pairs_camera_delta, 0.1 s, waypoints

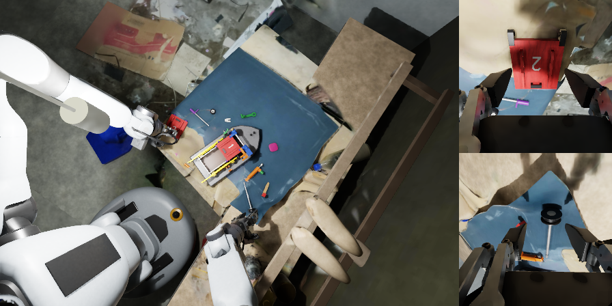R 90 252 998, 39 -16 91, -84 34 42, 56. L -273 -109 1071, 9 -5 99, -88 -47 6, 74. Camera 1087, 0 -13 -99

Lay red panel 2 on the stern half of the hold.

R: position x=+0 y=+0 z=+0 rotation rx=+0.0 ry=-0.1 rz=+0.0 grip=-1 | L: position x=+1 y=+1 z=+3 rotation rx=-0.1 ry=+0.2 rz=+0.1 grip=+1
